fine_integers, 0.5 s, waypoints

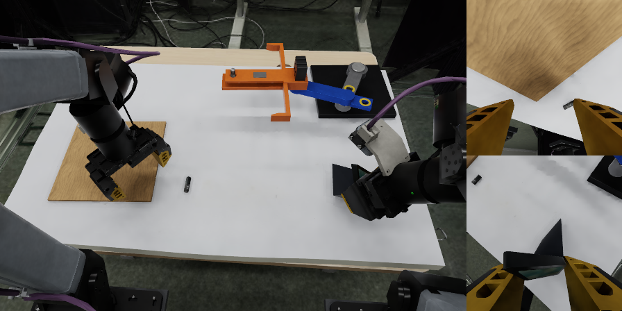R 196 -183 85, 40 38 -84, 63 -78 -5, 48. L 227 203 41, -3 -15 -99, 73 -68 8, 80. Camera -85 -3 556, 58 6 -81, 6 -100 -3
19639,-18341,8484,-26488,-9190,-7635,4755,22748,20257,4139,27643,11950,-1263,8025

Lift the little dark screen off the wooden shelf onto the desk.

19476,-18471,7505,-26454,-9068,-6743,3402,22250,20497,2859,27768,12077,-2101,8046
